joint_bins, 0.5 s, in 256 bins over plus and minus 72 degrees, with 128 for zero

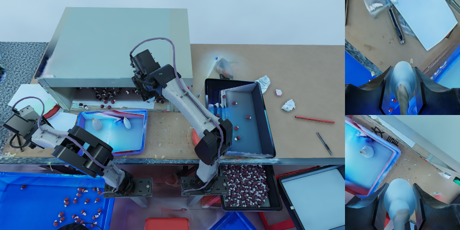R joints 38 97 104 -60 4 4, 328 70 262, 52 31 -80, 53 -85 2, 38. L joints 64 92 64 -21 17 18, 211 520 123, 53 44 -72, 64 -77 1, 32. Camera -159 -4 926, 50 -3 -87, -3 -100 2

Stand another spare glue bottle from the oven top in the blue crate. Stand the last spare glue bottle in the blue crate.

154 130 92 161 146 148 0 117 106 108 121 139 143 0
